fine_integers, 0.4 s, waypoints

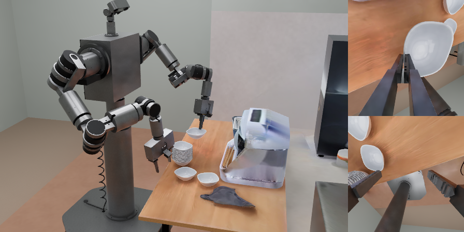R 383 -281 138, 5 23 -97, -33 -92 -23, 78. L 439 134 173, -5 -29 -95, -20 -93 30, 3. Camera 937 -1682 922, -32 88 -34, 94 34 0
38317,-28122,13841,-28658,4954,-187,7791,43920,13444,17313,28244,-2985,-294,334

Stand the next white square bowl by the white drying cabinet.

38320,-28124,13826,-28660,4959,-185,7775,49260,21488,8044,28217,-83,-1,0
